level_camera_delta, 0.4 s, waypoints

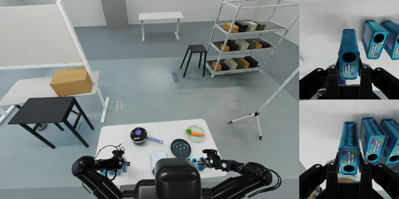R 409 1177 365, 0 96 28, -100 0 1, 37. L -253 1156 357, 1 96 28, -100 0 2, 36. Camera 1296, -2 73 69, 100 3 0

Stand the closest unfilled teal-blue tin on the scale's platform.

R502531498499500499463 L596500516499557501464
